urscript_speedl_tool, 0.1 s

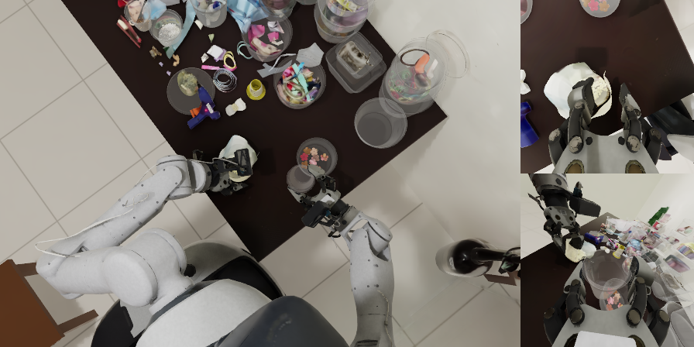R 105 1301 156, -74 -1 67, 61 -42 67, 75. L -51 1397 168, 65 75 11, 19 -2 -98, 41. Camera 1459, 0 99 13, 100 0 0

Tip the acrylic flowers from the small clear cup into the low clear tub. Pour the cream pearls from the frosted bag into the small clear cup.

speedl(in_tool([0.000, 0.000, 0.000, 0.00, 0.00, 0.00]), a=5) # right
rq_move(184) # right
speedl(in_tool([-0.013, -0.003, -0.003, 0.00, -0.04, -0.01]), a=5) # left
rq_move(167) # left
